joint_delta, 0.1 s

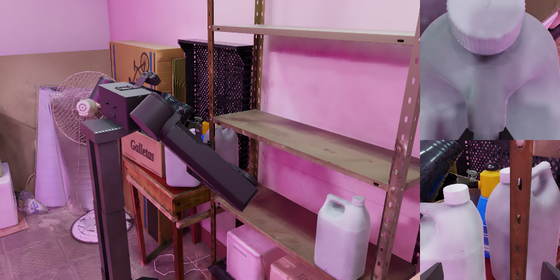R joints -37 41 88 -131 -39 -40 1, 318 -4 302, 65 76 -2, 76 -65 -2, 63. L joints 55 -70 -80 134 69 25 -43, 336 204 270, 48 -40 -78, -64 -77 0, 13. Camera -502 -1208 848, 55 76 -34, 81 -59 0

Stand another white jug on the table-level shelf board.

R455409500570478542520511 L500500500500500500500487
